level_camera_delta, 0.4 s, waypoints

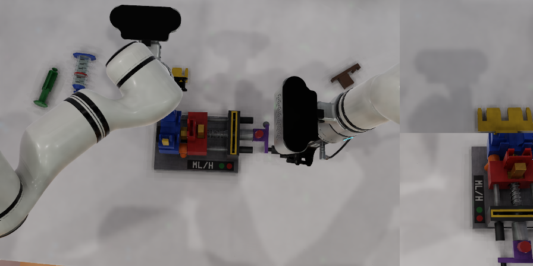R 148 834 194, -26 96 1, 4 0 100, 26. L -66 870 315, 1 95 31, 100 1 -4, 40. Camera 917, 0 97 25, 100 0 0

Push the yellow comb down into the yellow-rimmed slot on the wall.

R500500500500500500501 L506530505500500499477
